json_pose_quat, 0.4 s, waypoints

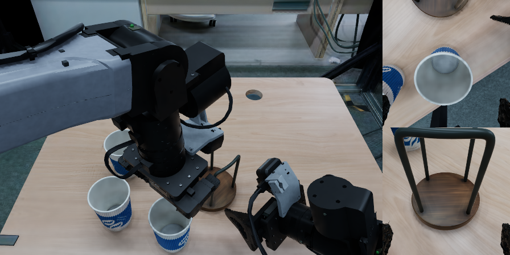R 244 -13 67, 65 64 -41, 70 -71 1, 93. L 200 120 157, 7 -6 -100, -65 -76 0, 93. Camera -55 86 554, 70 1 -71, 1 -100 0
{"right": {"position": [0.244, -0.013, 0.067], "rotation": [0.203, -0.777, -0.322, -0.502], "gripper": 0.093}, "left": {"position": [0.200, 0.120, 0.157], "rotation": [0.015, 0.938, -0.344, 0.044], "gripper": 0.093}}

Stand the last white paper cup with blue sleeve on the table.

{"right": {"rotation": [0.203, -0.775, -0.320, -0.506], "gripper": 0.094}, "left": {"position": [0.197, 0.123, 0.160], "rotation": [0.014, 0.939, -0.341, 0.035], "gripper": 0.094}}
